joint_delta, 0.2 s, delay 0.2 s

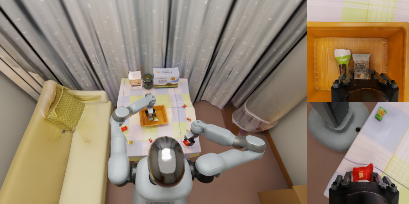R joints -3 20 -64 118 -7 -17 -65, 282 -248 60, -8 13 -99, 87 49 0, 46. L joints -14 -80 90 -51 9 -36 54, 581 55 20, 0 0 -100, -10 100 0, 36. Camera -125 44 1415, 53 -2 -85, -5 -100 -1

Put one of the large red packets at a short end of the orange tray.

R501501503500501498498484 L499499499500502503498515
